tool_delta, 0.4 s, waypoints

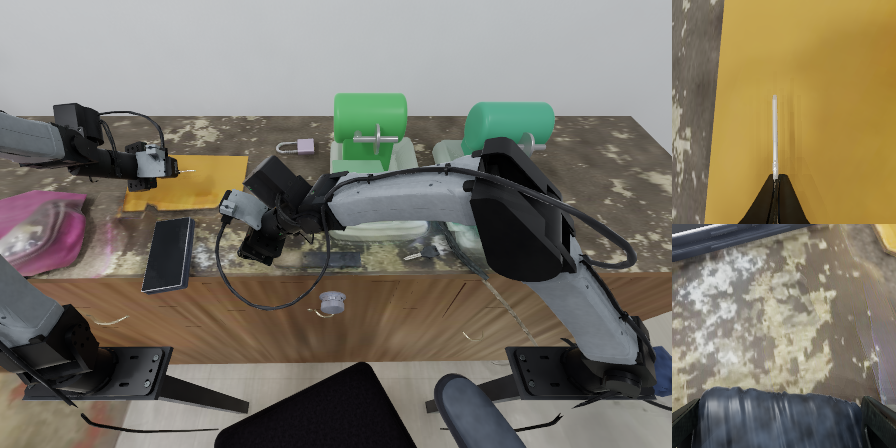R -177 502 324, -69 71 15, 17 -5 98, 76. L -396 495 513, 47 69 56, 8 60 -80, 1. Camera 535, 0 81 58, 100 0 0

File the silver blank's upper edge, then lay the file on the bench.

R490499512501499501521 L494515511496500497517
